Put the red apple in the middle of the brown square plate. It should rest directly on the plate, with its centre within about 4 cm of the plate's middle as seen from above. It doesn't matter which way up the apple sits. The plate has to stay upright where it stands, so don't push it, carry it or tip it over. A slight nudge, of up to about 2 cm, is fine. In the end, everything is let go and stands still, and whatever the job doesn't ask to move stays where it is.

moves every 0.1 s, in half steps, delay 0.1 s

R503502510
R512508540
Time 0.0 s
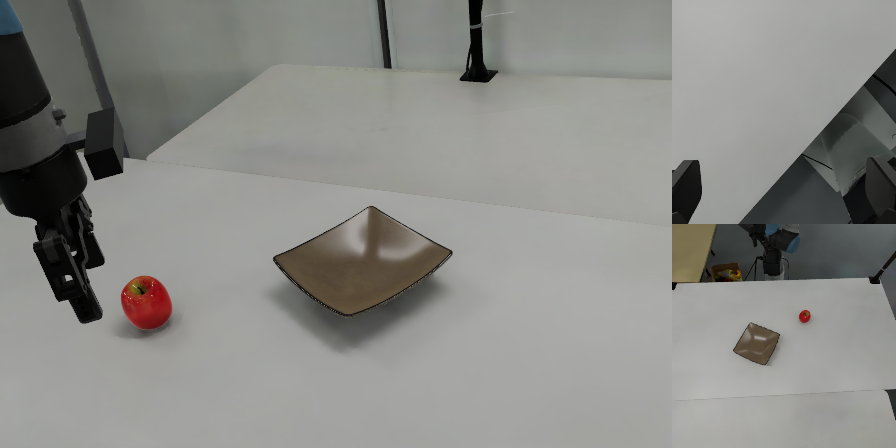C532 R422605399504600502523501403085

R522522585
R529542641499500503500
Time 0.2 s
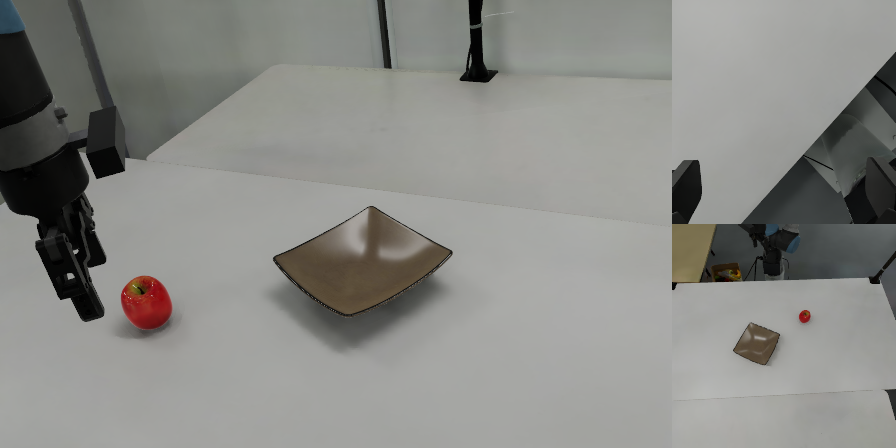C532 R422605400504600502523501403085

R524568699
R507602753499500505500
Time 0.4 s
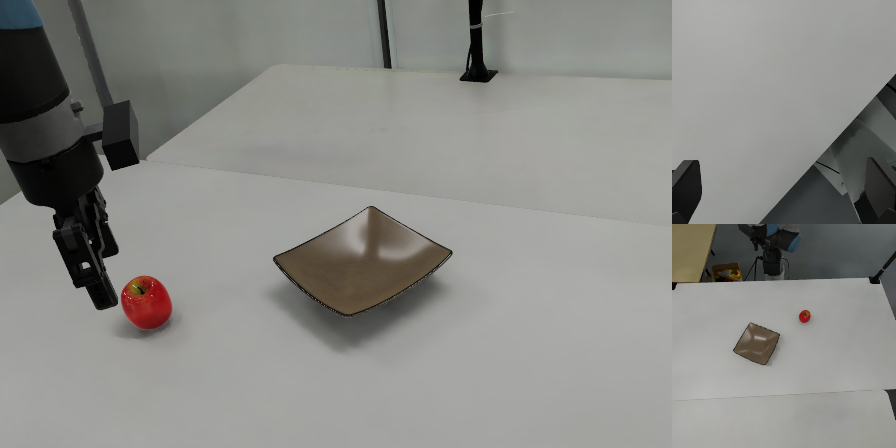C532 R424607408504600502523501403085

R498588710
R469618736
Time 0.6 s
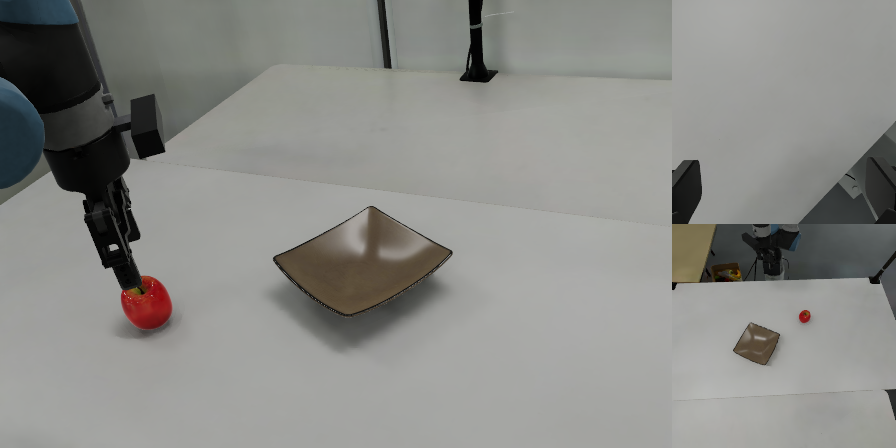C532 R426612421503600502523502403085

R436648754498500504500
R439624705
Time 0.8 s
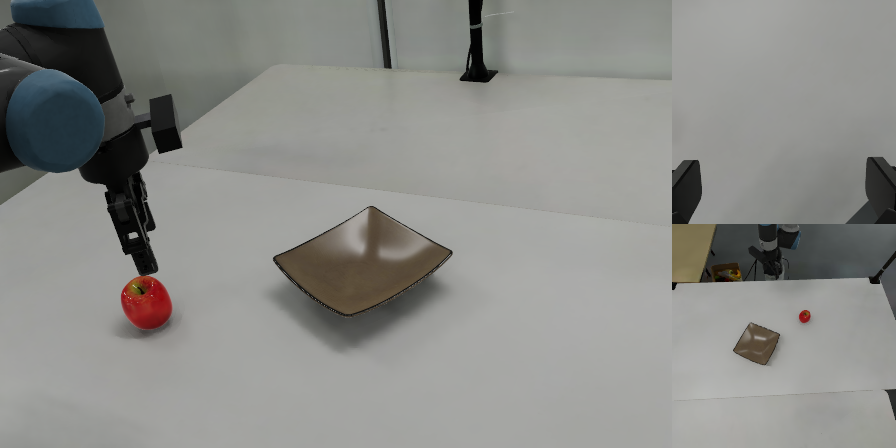C532 R425618435502600502523502403085

R406652720
R423616657
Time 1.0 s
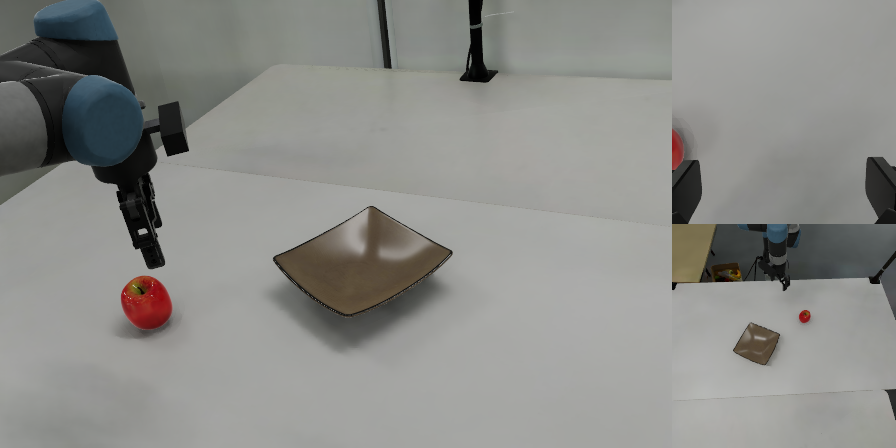C532 R420628452501600502523501403085

R395640668497500502500
R377654665
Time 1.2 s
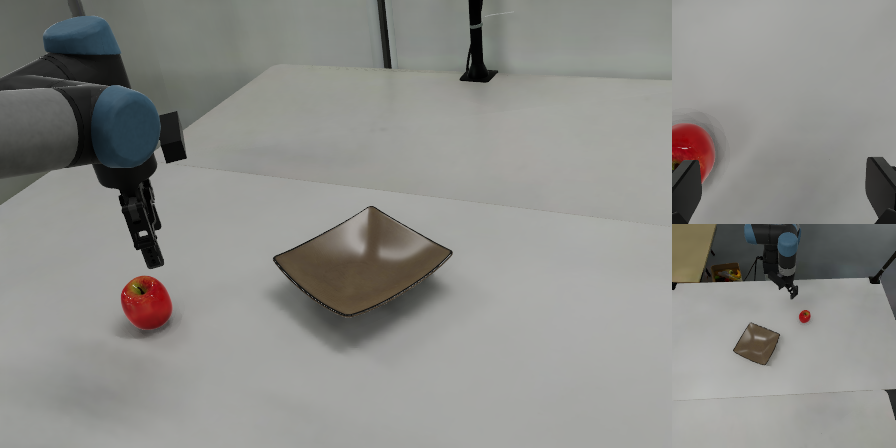C532 R415636463501600501523501403085

R397626628
R394624616
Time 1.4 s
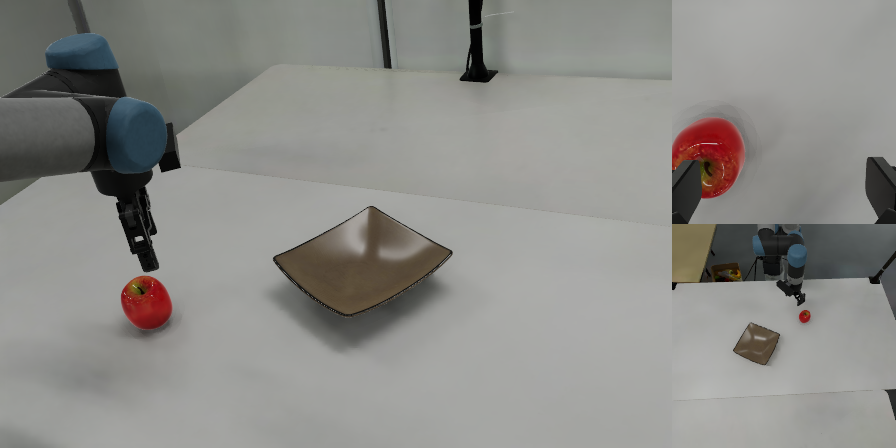C532 R410642470501600501523501403085

R412600584
R438572557
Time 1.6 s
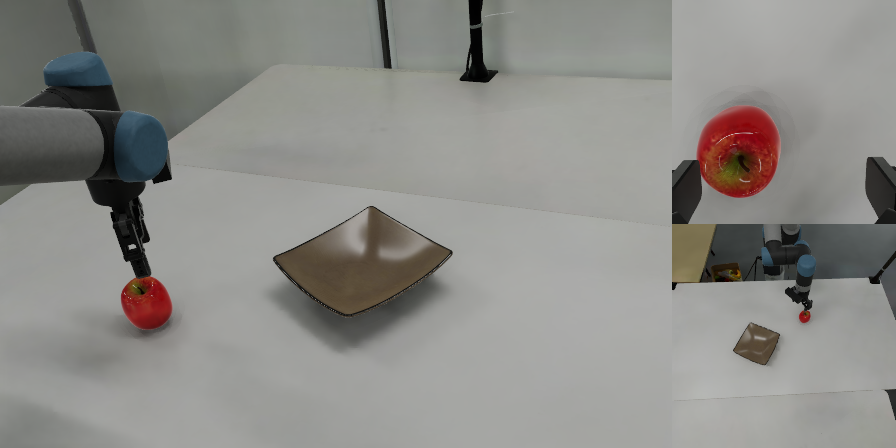C532 R402651479500600501523500403085

R459546533
R478526518
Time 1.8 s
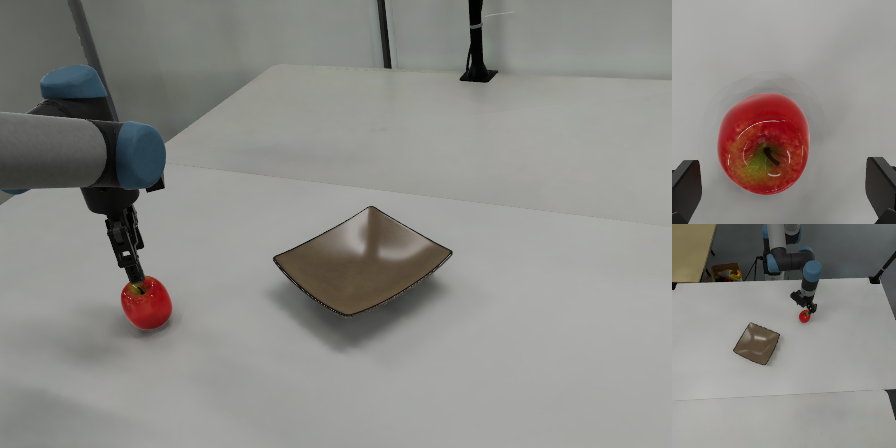C532 R399654481500600501523500403085

R488514507
R495510503
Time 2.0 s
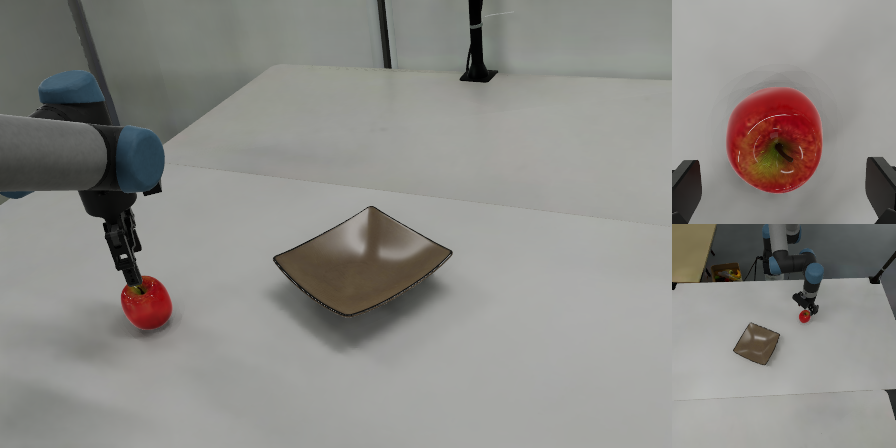C532 R398656483500600501523500403085

R496506500
R497506499
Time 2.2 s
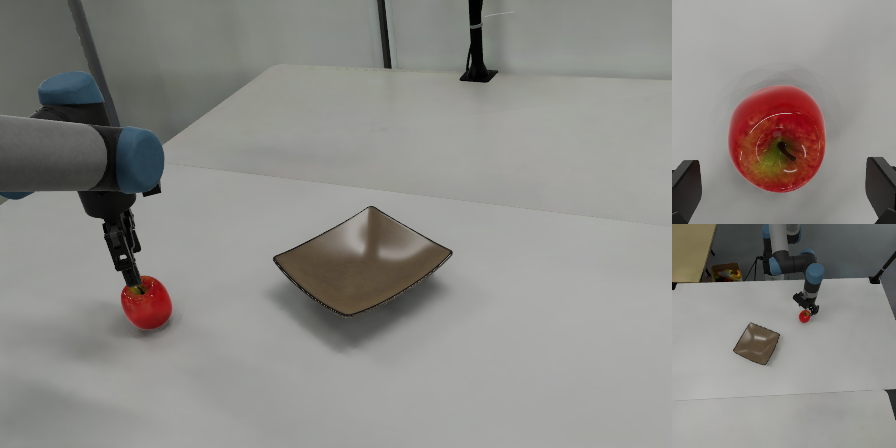C532 R398656483500600500523500403085

hold
hold
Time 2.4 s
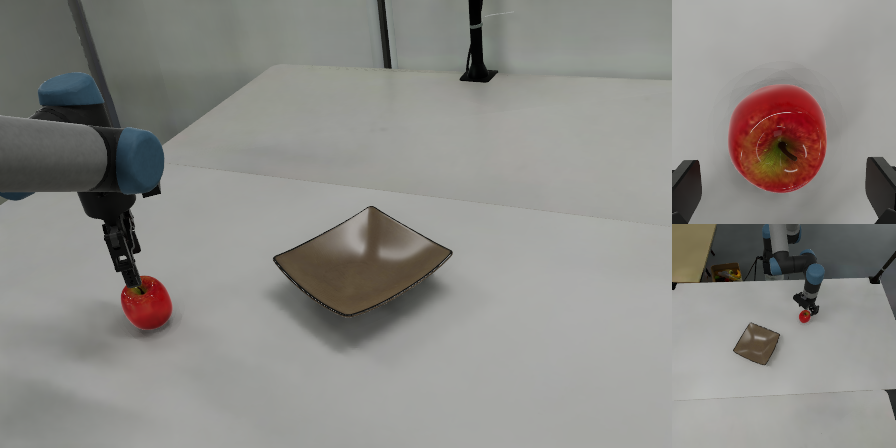C532 R397657483500600500523500403085

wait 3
R501512502
R499522503499498503500
R499534505
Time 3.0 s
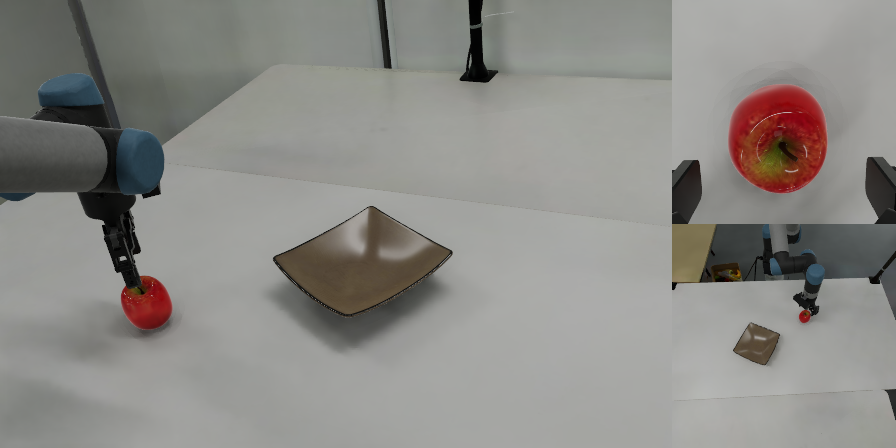C532 R397657483501600500523500403085

R498542504
R499548503
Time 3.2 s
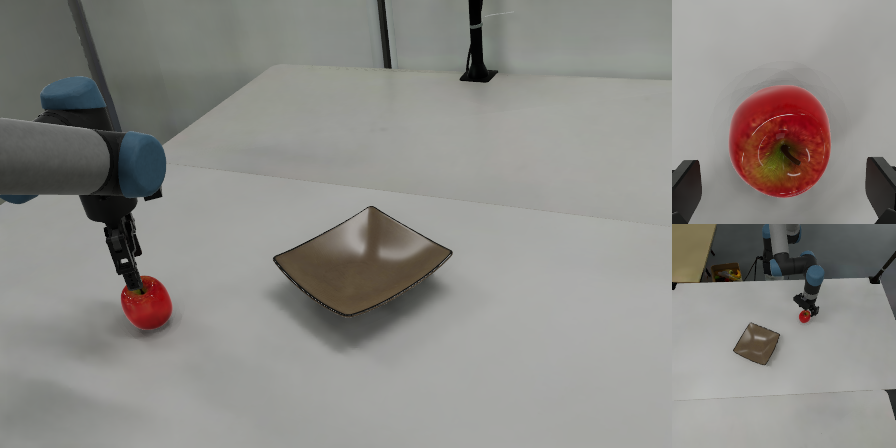C532 R397659484500600500523500403085

R498550501
R500540500
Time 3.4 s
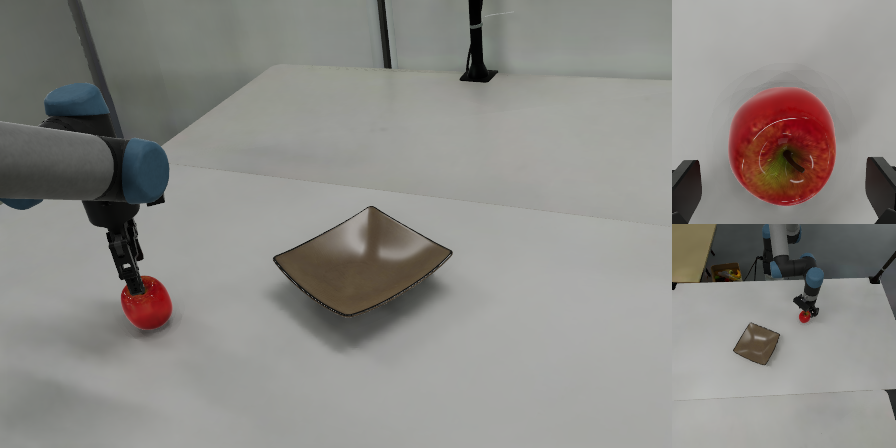C532 R397661484500600500524500403085

R499540498
R499542498
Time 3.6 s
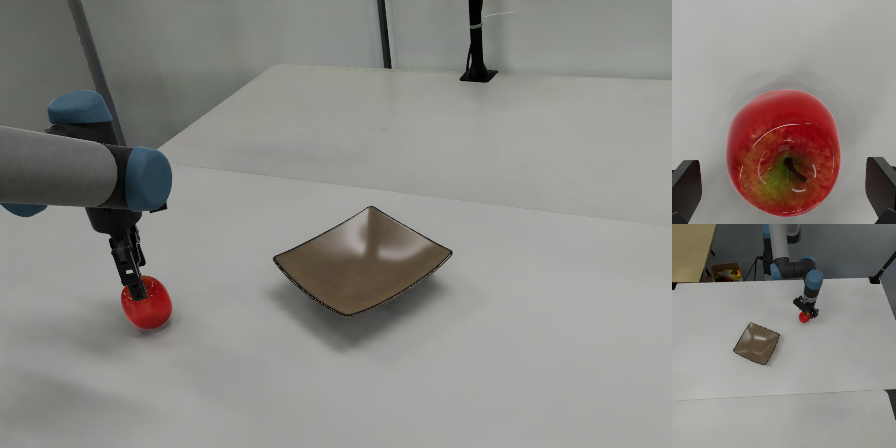C532 R397664484500600500524500403085

R499544498
R499536498
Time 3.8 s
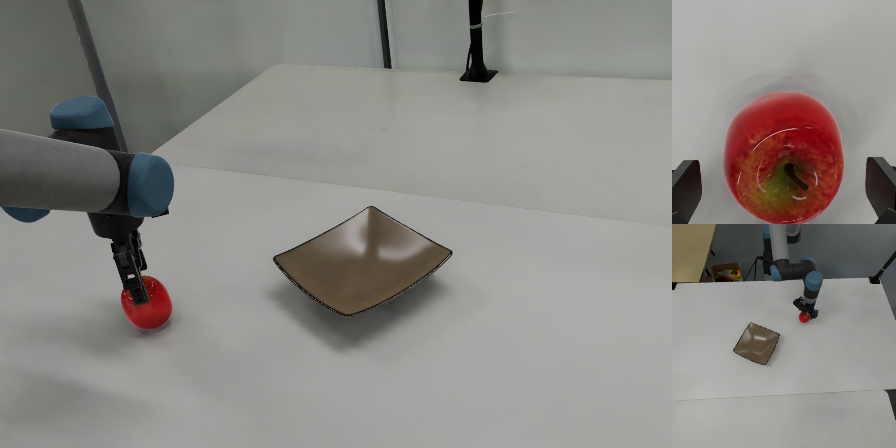C532 R397666484500600500524500403085

R499538498
R499540498
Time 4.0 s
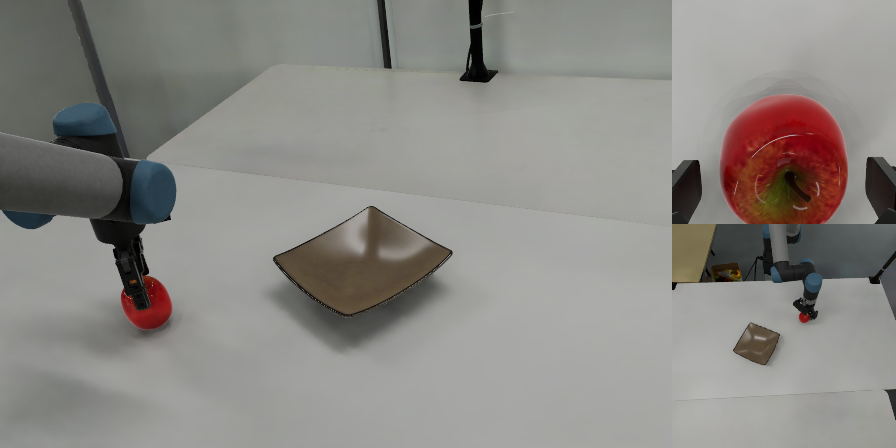C532 R397669484500600500524500403085

R499544498
R499536498
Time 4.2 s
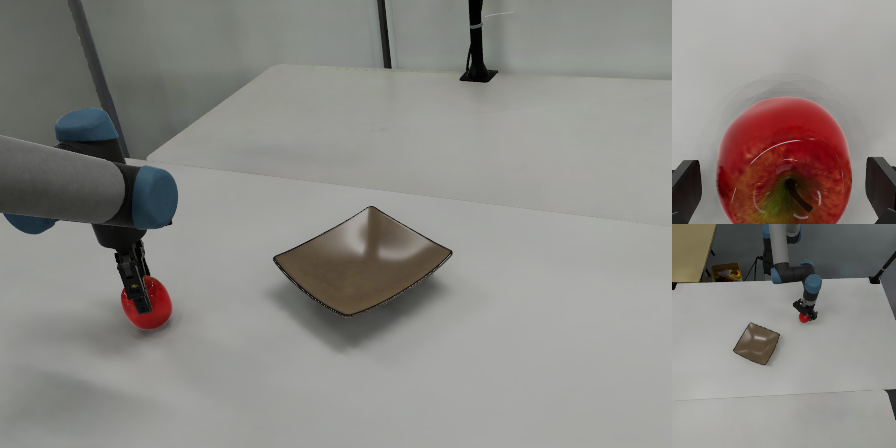C532 R397671484500600500524500403085

R499526498
R498516497
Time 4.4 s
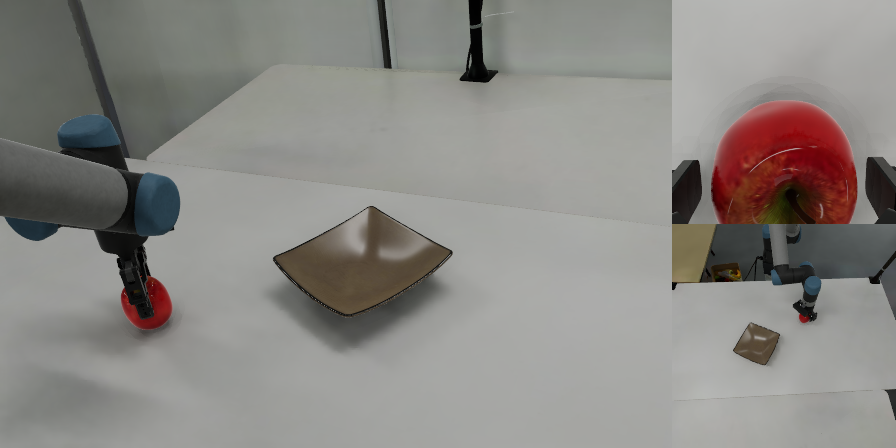C532 R397673484500600500524500403085

R498510497
R499506498
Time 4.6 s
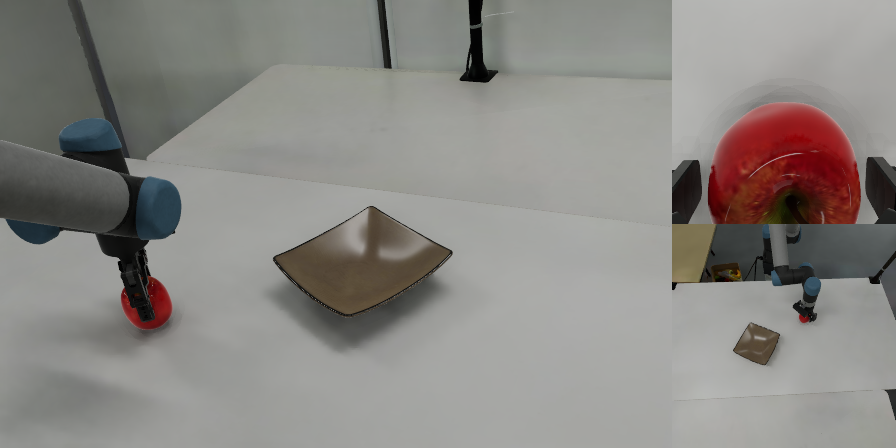C532 R397674484500600500524500403085

R499502498500500500460
R502500499500500500460
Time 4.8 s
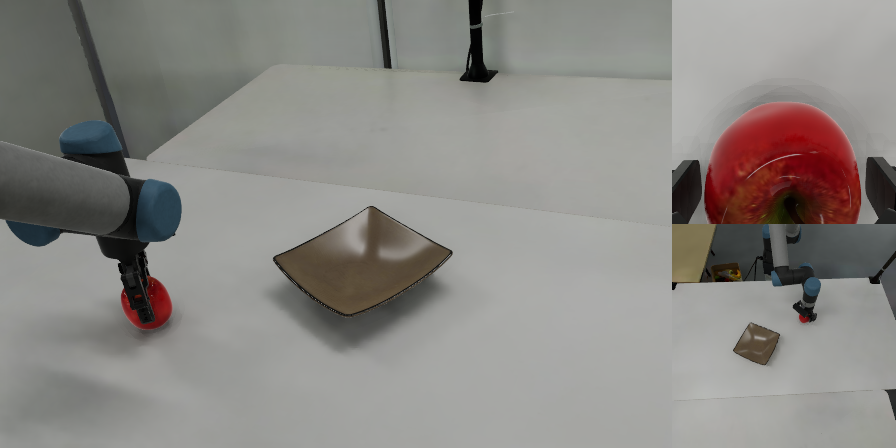C532 R397675484499600500524500403085

R502498499500500500460
hold
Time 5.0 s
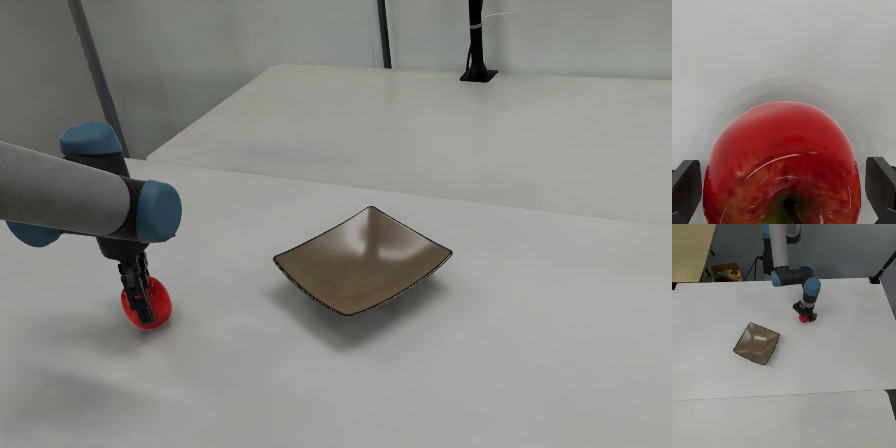C532 R397675484499600500524500403071

R500496500500500500460
R500496500500500500460
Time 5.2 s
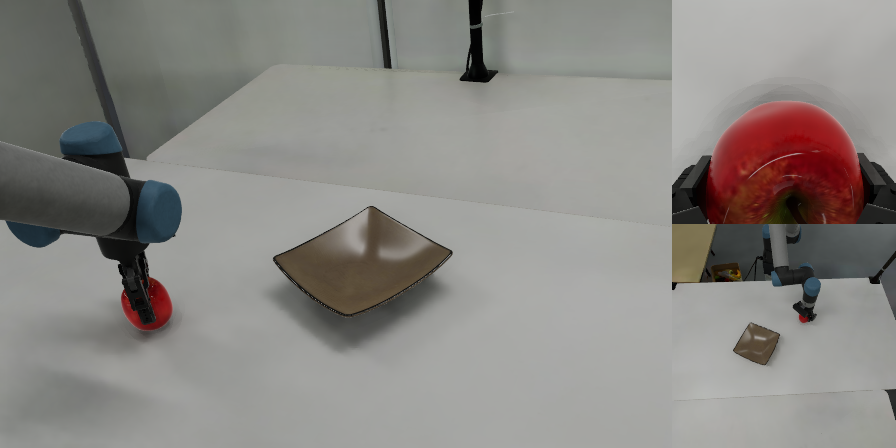C532 R397675484499600500524500403066

R500496500500500500460
R500496500500500500460
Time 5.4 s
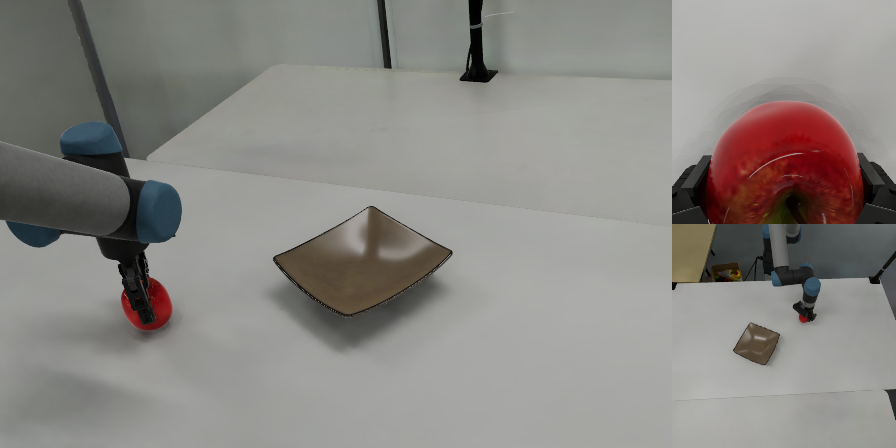C532 R397675484499600500524500403066

R501496502
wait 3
R501472502
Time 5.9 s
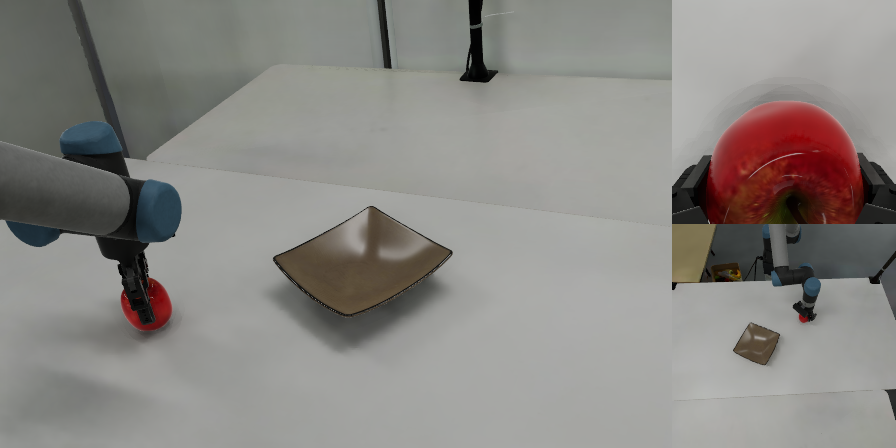C532 R397675484499600499524500403065

R501448502
R513410502
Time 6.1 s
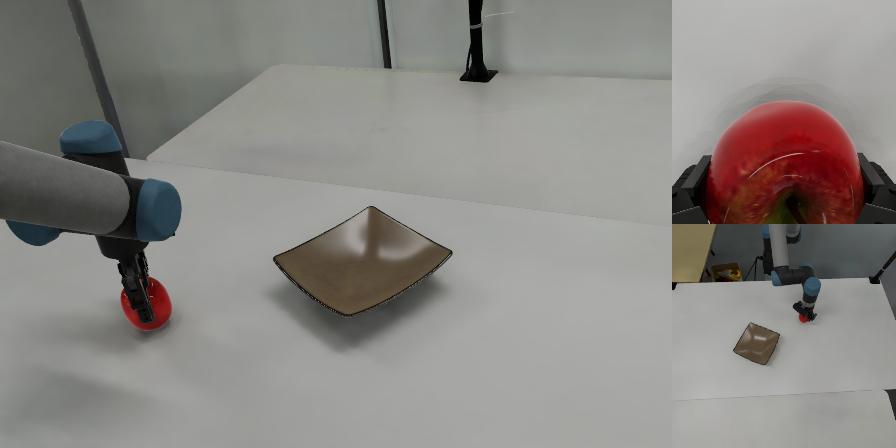C532 R397673484499600500524500403065

R523380503
R549358504
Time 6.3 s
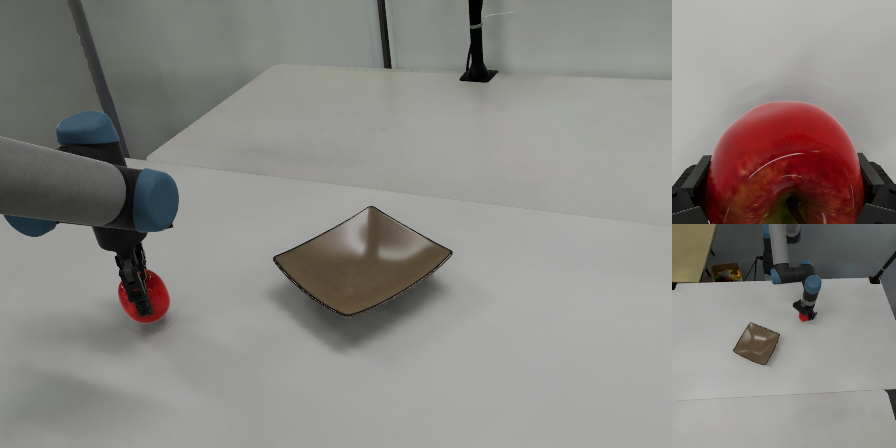C532 R397670484499600500524500403065

R570346505
R562380503
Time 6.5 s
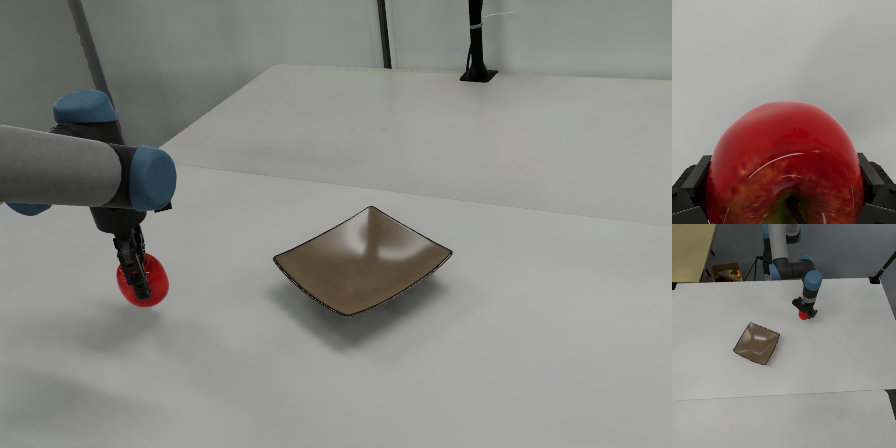C532 R401659484499600500524500403065

R548416502
R528452500
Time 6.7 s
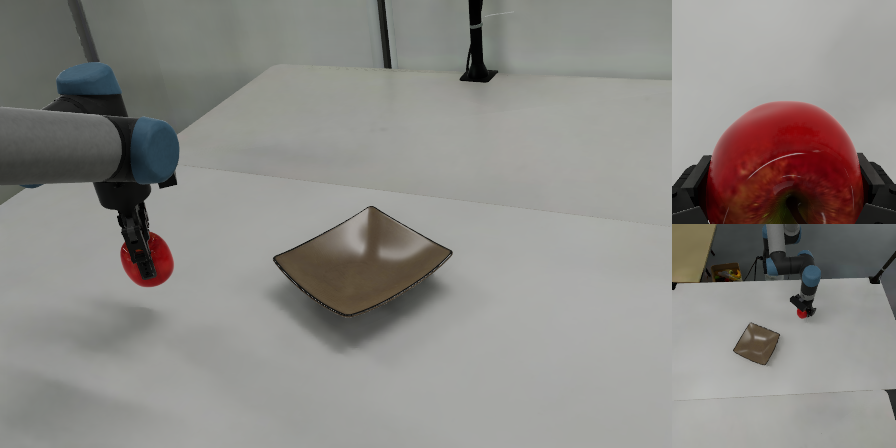C532 R404653484499600500524500403065

R514476501
R507488500
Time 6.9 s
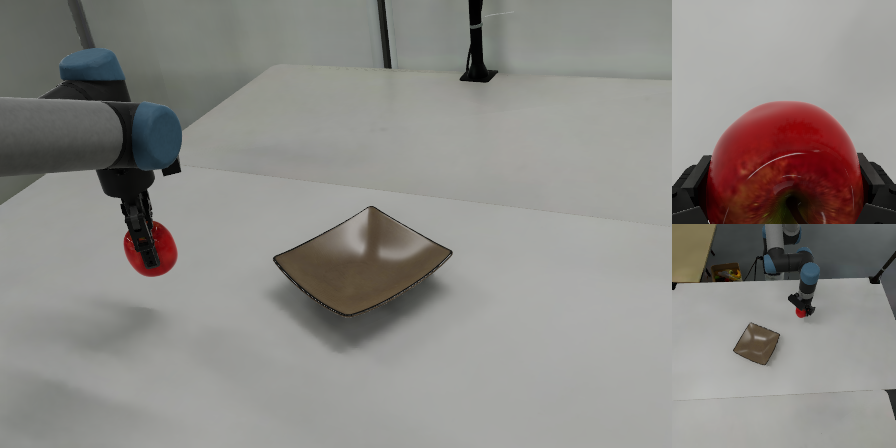C532 R406650484499600500524500403065

R503494501
hold
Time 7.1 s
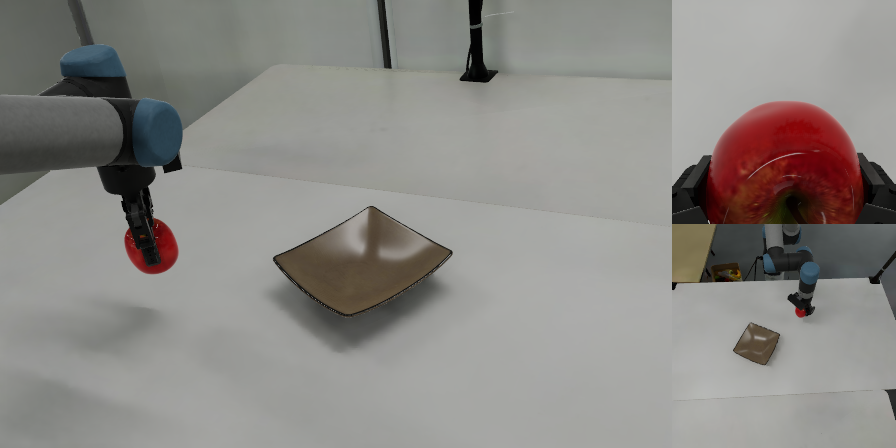C532 R406649484499600500524500403065

hold
hold
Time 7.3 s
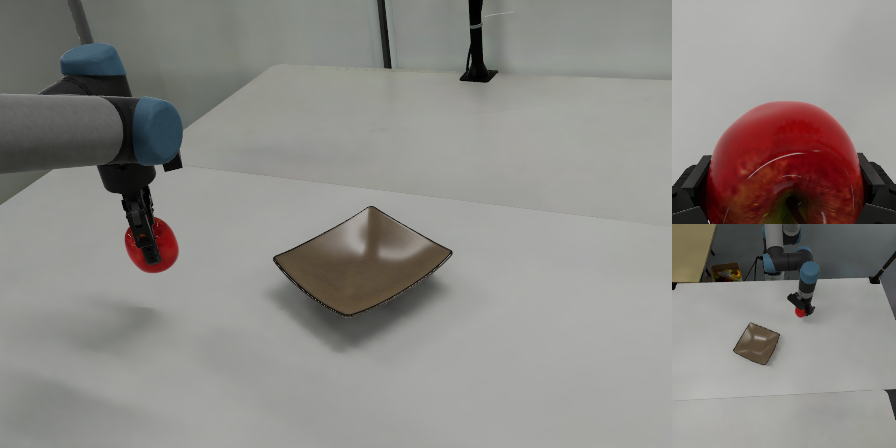C532 R406648484499600500524500403065

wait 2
R531502510
R613502531
R728506549
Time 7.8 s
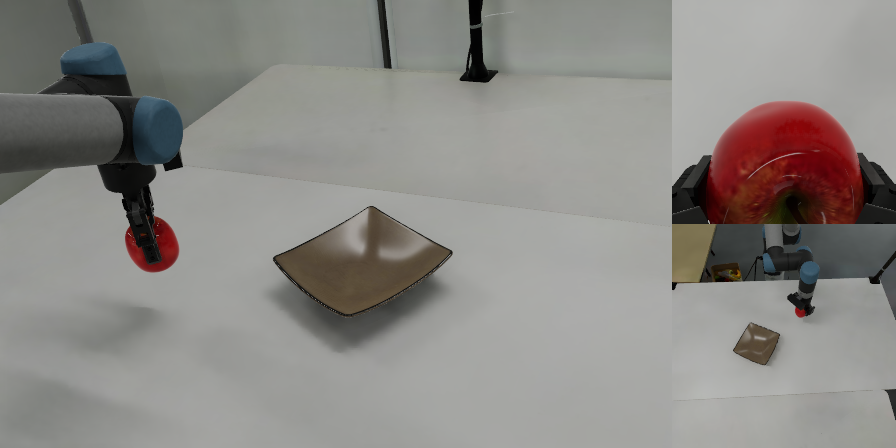C532 R409648485500600500524500403065

R714508544
R801516539
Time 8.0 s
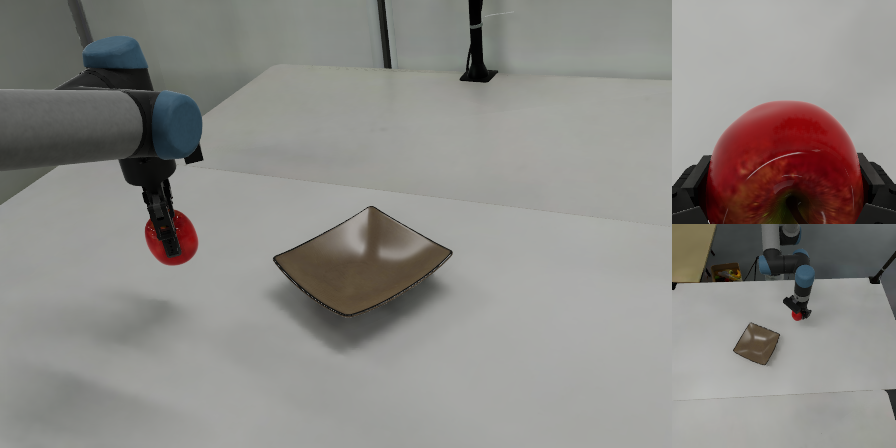C532 R422648489500600500524500403065

R736516523
R795524505
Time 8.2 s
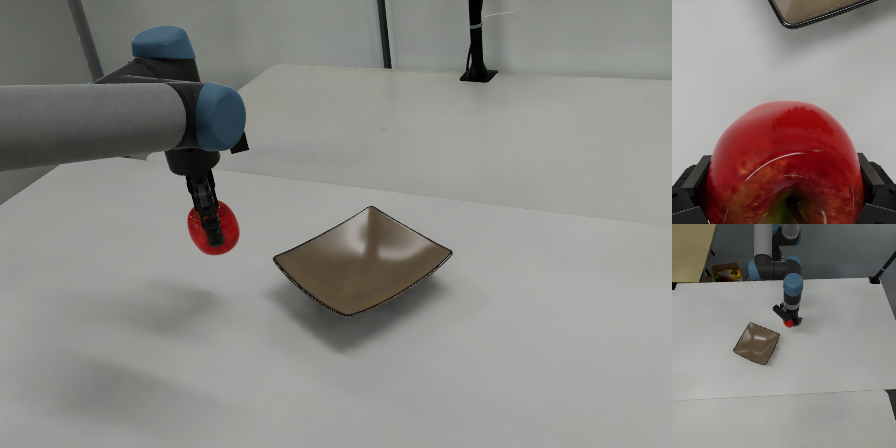C532 R434648491500600500524501403065

R726522497
R755528480500502500490
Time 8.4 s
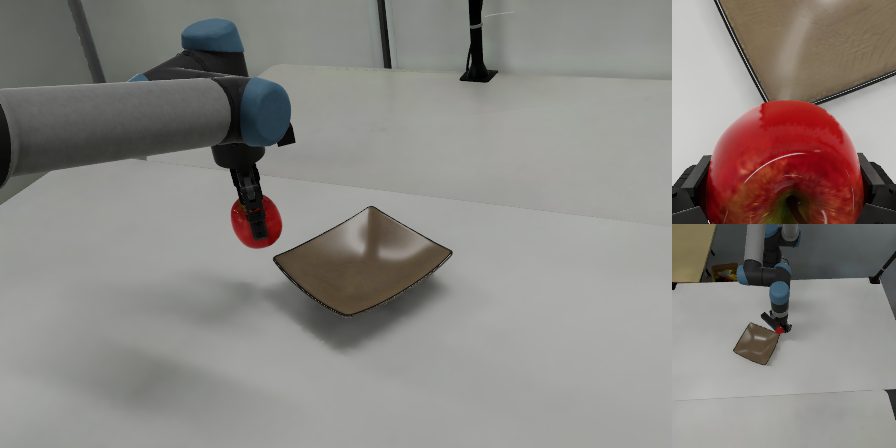C532 R450648492500600501524501403065

R722528472
R666526474
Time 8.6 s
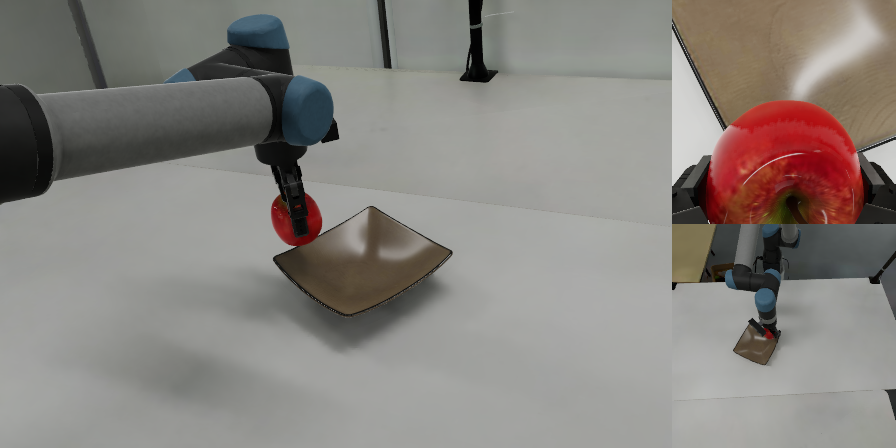C532 R468650491500600501524501403065

R609520480
R560516488
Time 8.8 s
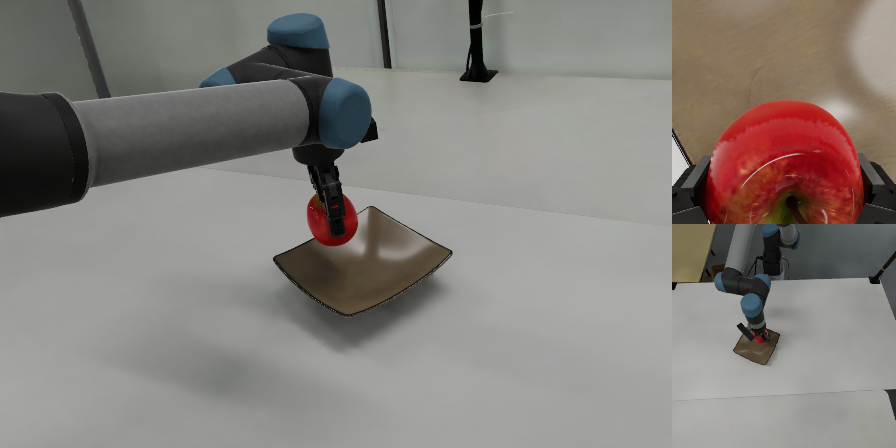C532 R476650489500600501523501403065

R528514493
R514512496
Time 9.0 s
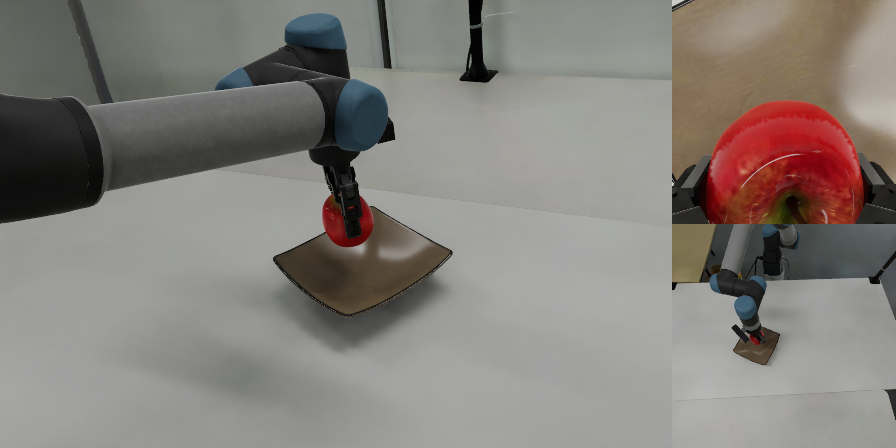C532 R481651488500600501523501403065

R505512497
R502510499
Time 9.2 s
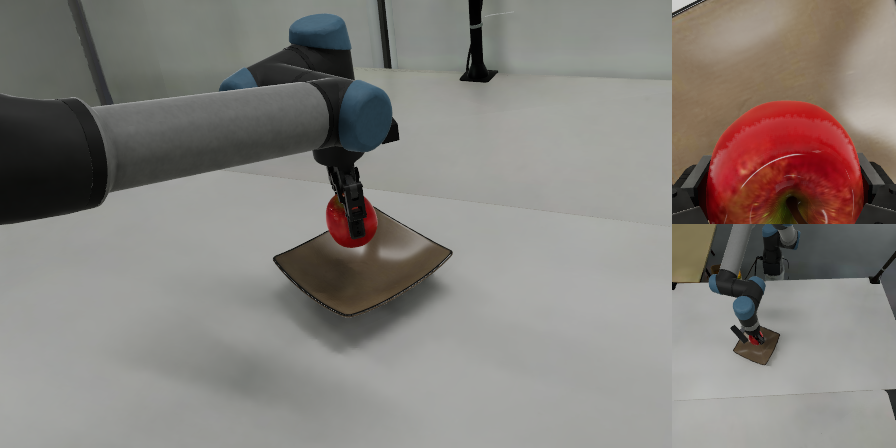C532 R482651488500600501523501403065

R500508500
R498504501
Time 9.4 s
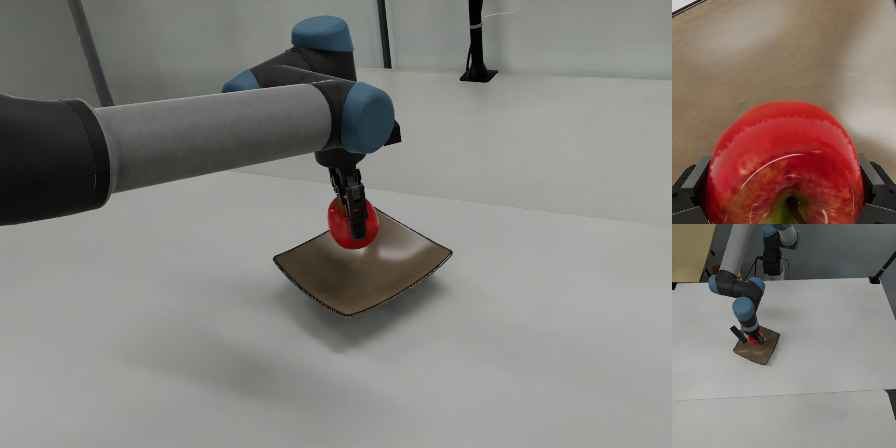C532 R482652488500600501523501403065

hold
hold
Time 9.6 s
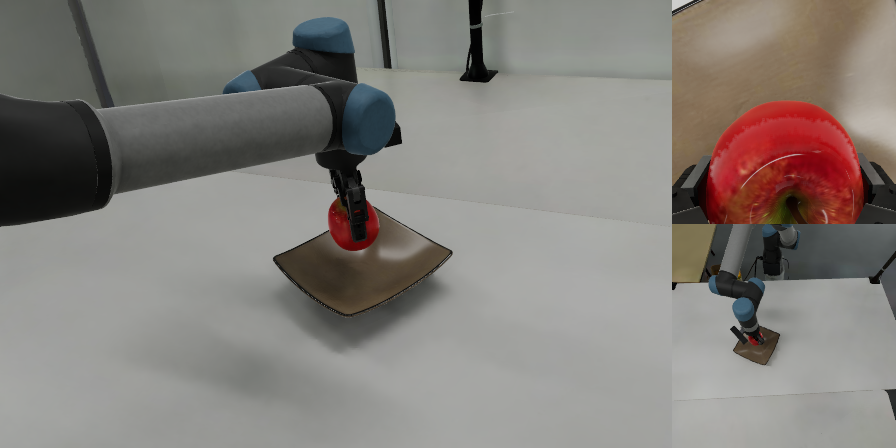C532 R482652488500600500523501403065

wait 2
R501510502
R503522501499500498490
R505534501
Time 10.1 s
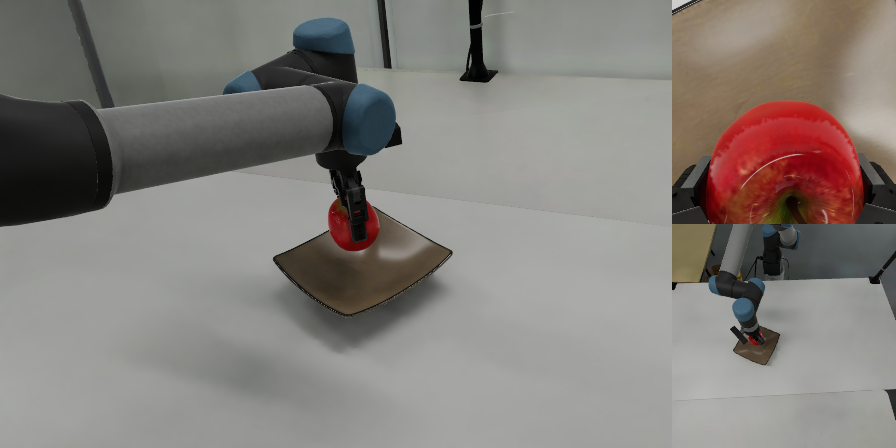C532 R482653488500600500523501403065

R505538501
R504544502
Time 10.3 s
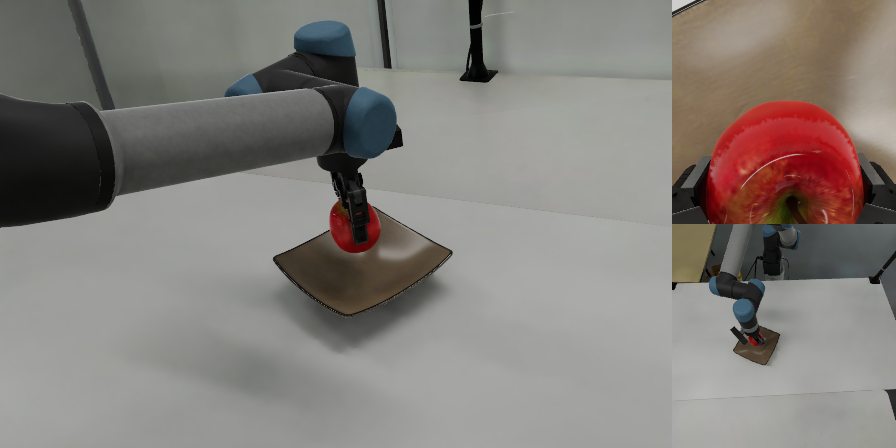C532 R483655488500600500523500403065

R503548501
R500552500
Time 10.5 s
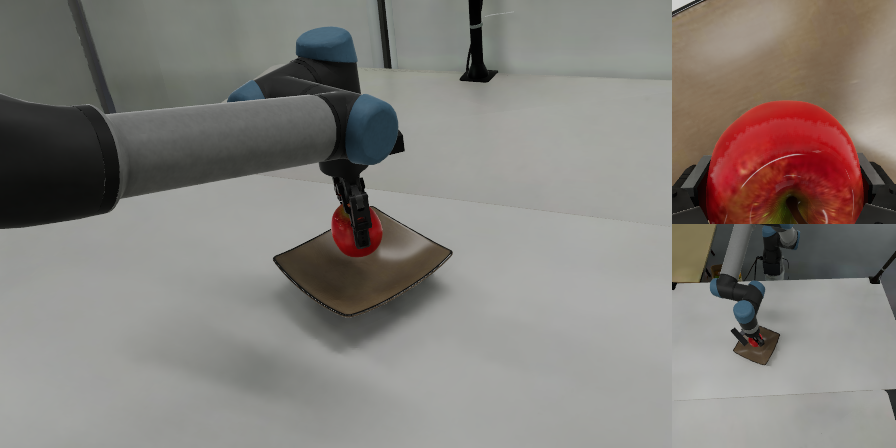C532 R483656489500600500523500403065

R499550498
R499550498
